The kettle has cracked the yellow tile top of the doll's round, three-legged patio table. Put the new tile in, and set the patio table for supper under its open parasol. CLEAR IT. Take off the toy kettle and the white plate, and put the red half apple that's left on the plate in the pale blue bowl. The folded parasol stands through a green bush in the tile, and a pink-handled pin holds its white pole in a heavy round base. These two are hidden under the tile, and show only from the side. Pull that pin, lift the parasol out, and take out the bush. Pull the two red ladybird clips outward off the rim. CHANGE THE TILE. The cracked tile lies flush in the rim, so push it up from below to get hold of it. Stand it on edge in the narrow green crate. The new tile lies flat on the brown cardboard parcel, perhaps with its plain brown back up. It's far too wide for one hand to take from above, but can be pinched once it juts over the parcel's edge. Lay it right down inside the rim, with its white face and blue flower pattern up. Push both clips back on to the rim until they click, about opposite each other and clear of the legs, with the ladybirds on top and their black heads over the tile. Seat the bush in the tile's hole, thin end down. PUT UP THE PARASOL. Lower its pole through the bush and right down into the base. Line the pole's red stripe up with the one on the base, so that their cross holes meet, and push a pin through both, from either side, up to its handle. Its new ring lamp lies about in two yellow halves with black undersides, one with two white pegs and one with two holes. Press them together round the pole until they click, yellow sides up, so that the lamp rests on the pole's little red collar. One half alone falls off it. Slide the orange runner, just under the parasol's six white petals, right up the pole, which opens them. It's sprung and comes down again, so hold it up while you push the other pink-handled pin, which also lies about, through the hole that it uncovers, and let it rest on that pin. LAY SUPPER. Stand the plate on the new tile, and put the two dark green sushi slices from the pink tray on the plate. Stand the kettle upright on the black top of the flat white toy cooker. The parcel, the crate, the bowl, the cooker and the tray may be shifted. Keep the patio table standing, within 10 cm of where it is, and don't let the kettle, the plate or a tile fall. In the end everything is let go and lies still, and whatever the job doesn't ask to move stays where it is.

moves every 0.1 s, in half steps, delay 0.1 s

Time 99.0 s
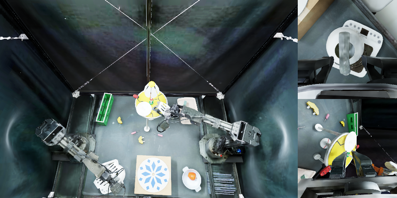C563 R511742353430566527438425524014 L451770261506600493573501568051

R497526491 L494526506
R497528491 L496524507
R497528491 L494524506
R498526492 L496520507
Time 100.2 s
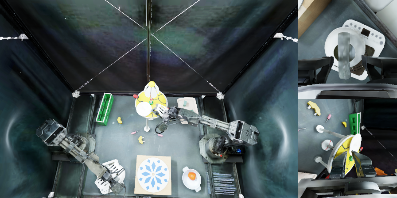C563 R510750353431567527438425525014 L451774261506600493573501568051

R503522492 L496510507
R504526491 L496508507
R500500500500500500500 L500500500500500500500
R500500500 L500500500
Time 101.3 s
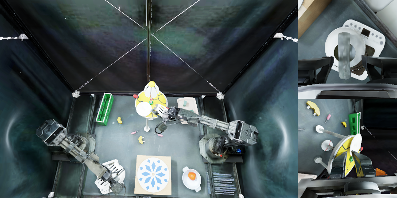C563 R509750353430566527439425525013 L451774261506600493573501568051

R487502501503498499500
R486504500
R484504502
R487504498501496498500
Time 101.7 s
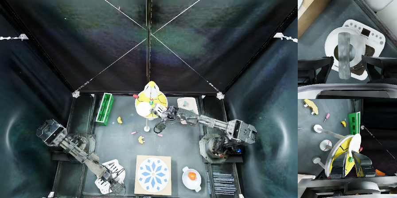C563 R507750355430566528439425524013 L451774261506600493573501568051

R489504498
R493506496
R496506495
R499504494
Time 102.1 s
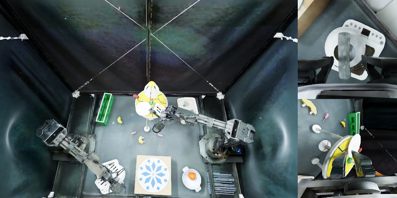C563 R506750355430566528439425524013 L451774261506600493573501568051

R501504496
R499504494
R501506496
R499504494
R499506494
R499506494
R499504494
R499504494
R499506494
R499504494
R499504494
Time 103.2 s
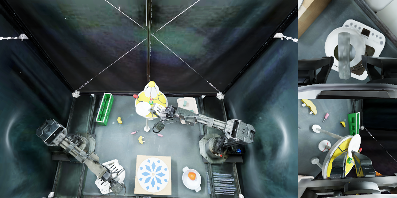C563 R506750355430566528438425523013 L451774261506600493573501568051

R501504496
R501504496
R501504496
R499504494
R499504494
R501504496
R498502496
R499504494
R501504496
R499504494
R499504497
R501504496498500499487 L500500500500500500460
R499504497500500500487 L500500500500500500460
R499502497 L500500500500500500463
L500500500500500500480
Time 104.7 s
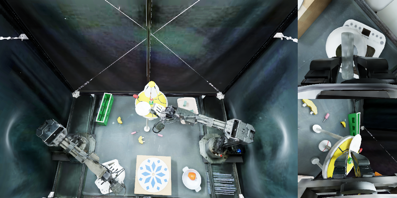C563 R506750355430566527438425523005 L451774261506600493573500568021

R499504497 L500500500500500500480
R501504496 L498500499500500500480
R501502496
R501502496
hold
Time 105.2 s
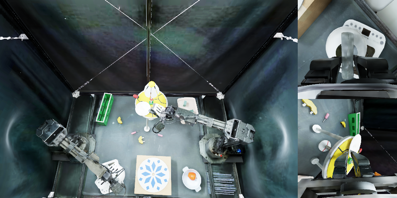C563 R506750355430566527438425523005 L451774261506600493573500568021

R501502496
R502490497
R504480498501500503496
R502466497
R502454497
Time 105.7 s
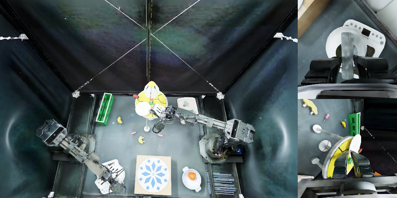C563 R506750354431567527438425523005 L451774261506600493573500568021

R501448498 L500496500
R500450500 L501490498497502501490
R499460502 L497484498
R500470500 L494480498
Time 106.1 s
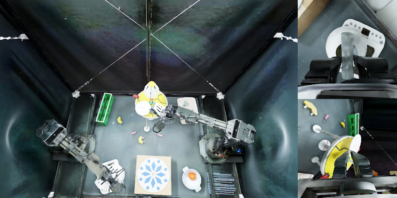C563 R506746354431567527437426523005 L450774261505600493573501568021

R500476500 L483484503
R500478500 L475488505500500500490
R500478500 L463494509
R500478500 L459500511
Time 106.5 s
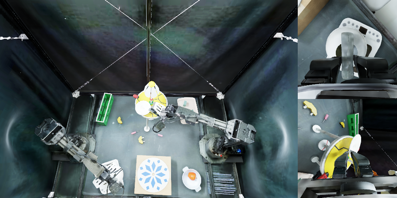C563 R506745354431567527437426523005 L448771261505600492573502568021

R500478500 L472500510
R500478500 L474504509
R501478503 L476504511
R500482500 L474506509
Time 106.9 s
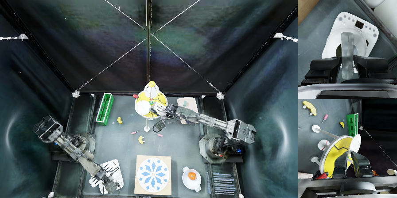C563 R506744354430566527438425523005 L443771262505600492573502568021

R502488501 L485502504
R500492500 L486506503
R500492500 L484508506
R500494500 L488508504
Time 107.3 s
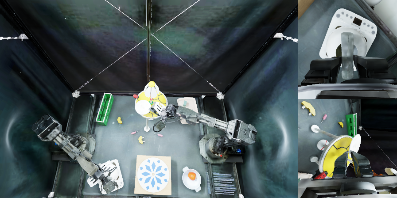C563 R506743354430566527438425523005 L440772263505600492573502568021

R500496500 L492510504
R500494500 L495512504
R502496501 L496512502
R500496500 L497512505
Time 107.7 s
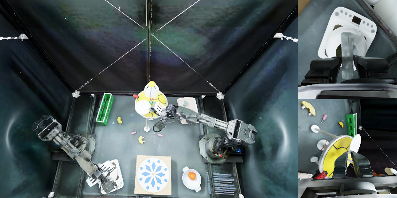C563 R506743354430566527438425523005 L439773263505600492573502568021

R500496500 L497510505
L497506505
R500496500 L498506503
L498504503
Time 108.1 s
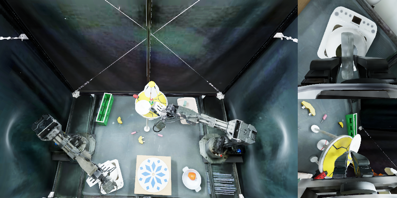C563 R506743354430566528439424523005 L439774263505600492573502568021

R500496500 L498506503
L498506503
L498504503
L498504503
L498506503
L497504505
L498506503
L497504505
L498504503
L498504503
L498506503
L498506503
L497504505
L498504503
L497504505
L497506505
L497504505
L498506503
L497504505
L497506505
L498504503
R502502489499498497496 L498504503502502501532
R504506479498494496496 L498506503504502501532
R512510453496490495496 L498506503503502499525
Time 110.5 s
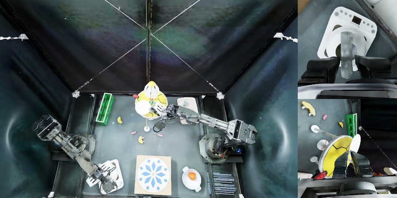C563 R506742353430566527438425523005 L439774263505600492573502568036

R518510433498484496496 L498506503503502499506
R525518416499480494496 L498508503
R528518415499480494496 L497508505
R526518428498484496496 L495508504
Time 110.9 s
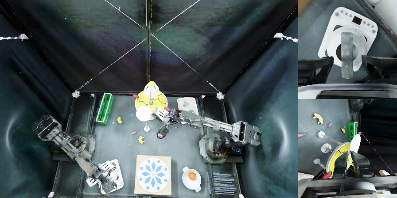C563 R508742342428566520436425518005 L439774263506600493574501568051

R530532433499486494496 L498500503
R534542434501484496496 L500490500500500500500
R530540443501486496496 L503486499
R533554454498490496497 L504474498
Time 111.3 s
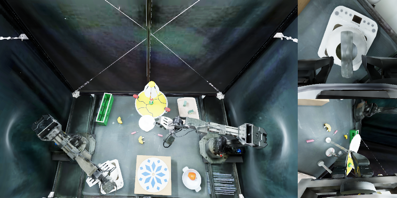C563 R513744330426566513435425511005 L439773263505600493574501568051

R537570462499494494497 L503464499
R535566473 L503466499
R537574488499500494497 L507464504499498497500
R538584504499504494497 L509458508501498496500
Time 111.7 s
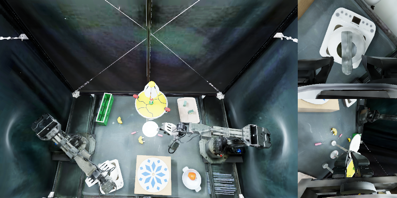C563 R518752323426566510434425509005 L439769263505600493574501568051

R538582511501506496497 L511458509499496494500
R538582518501510496497 L521464519499492490500
R542586528500512493497 L532470531499488487500
R542590530498512492497 L536472536500486486500
